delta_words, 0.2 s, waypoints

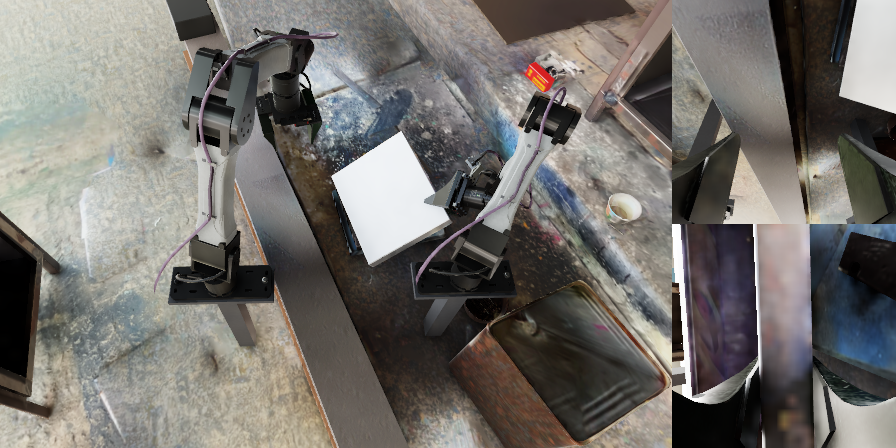R 286 1059 688, -77 40 49, 53 83 15, 35. L -79 859 721, -2 100 8, 96 -1 27, 80. Camera 1296, 2 86 50, 100 -3 0

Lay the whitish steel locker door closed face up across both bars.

R right 7 down 20 away 2 tipnear 2 ccw 1 tipleft 8 close 35 L open 1
